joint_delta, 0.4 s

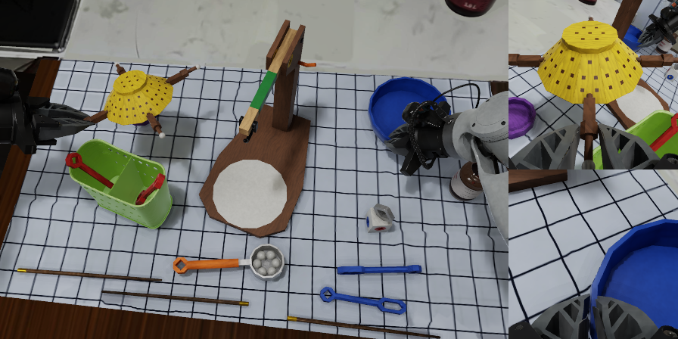R joints -62 -50 67 -78 -5 27 62, 521 -241 37, 37 44 -82, 86 -49 12, 5. L joints 78 -32 -87 -83 -32 34 -74, 443 287 171, 34 -78 -52, -78 -54 31, 13. Camera 88 -12 806, 42 3 -91, 8 -100 0

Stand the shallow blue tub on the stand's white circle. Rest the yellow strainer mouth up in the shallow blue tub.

R500500500500500500500495 L570544439418409582515487
